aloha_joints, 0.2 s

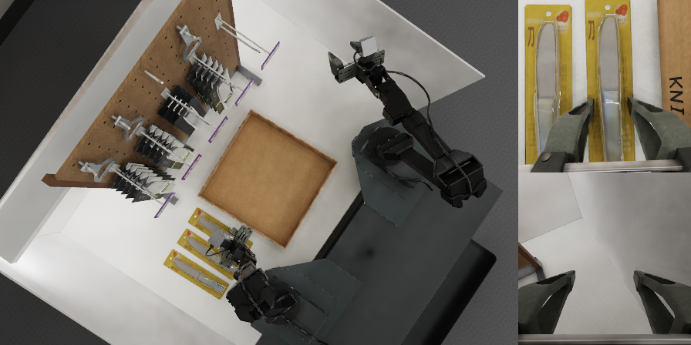R joints -29 -37 60 3 10 3, 288 -433 272, 75 -35 -56, -48 -87 -9, 68. L joints -18 18 68 -21 -23 0, 247 247 16, 43 0 -90, 4 -100 2, 43. Camera 251 54 1436, 3 -4 -100, -82 -57 0
[-0.317, 0.318, 1.194, -0.362, -0.396, 0.001, 0.63, -0.514, -0.651, 1.050, 0.044, 0.170, 0.049, 1.00]

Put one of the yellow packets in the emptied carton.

[-0.314, 0.325, 1.194, -0.356, -0.395, -0.012, 0.56, -0.514, -0.651, 1.050, 0.044, 0.170, 0.049, 1.00]
